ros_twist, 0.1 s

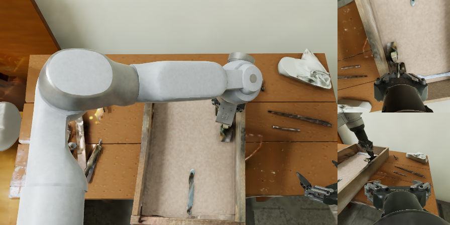R 307 -336 119, 79 23 -57, 28 -96 0, 102. L 501 -125 59, 19 -11 -98, 32 95 -4, 11. Camera 111 55 943, 40 0 -92, -1 -100 0

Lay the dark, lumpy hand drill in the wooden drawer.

right_twist: {linear: {x: 0.000, y: 0.000, z: 0.000}, angular: {x: 0.00, y: 0.00, z: 0.00}}
right_gripper: {position: 0.102}
left_twist: {linear: {x: -0.003, y: 0.004, z: -0.002}, angular: {x: 0.00, y: 0.03, z: 0.00}}
left_gripper: {position: 0.025}
